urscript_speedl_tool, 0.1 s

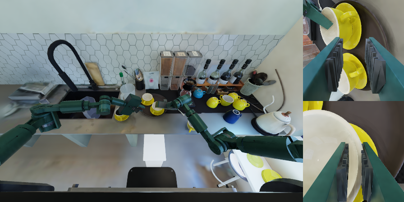R 87 687 538, -18 80 57, 98 22 0, 11. L -73 624 473, 63 71 32, -63 70 -33, 23. Base. Camera 747, 0 75 66, 100 0 0

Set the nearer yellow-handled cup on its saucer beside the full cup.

speedl(in_tool([-0.012, 0.018, -0.033, -0.05, -0.09, 0.01]), a=5) # right
rq_move(255) # right
speedl(in_tool([0.000, 0.000, 0.000, 0.00, 0.00, 0.00]), a=5) # left
rq_move(183) # left
set_base([0.000, 0.000, 0.00])
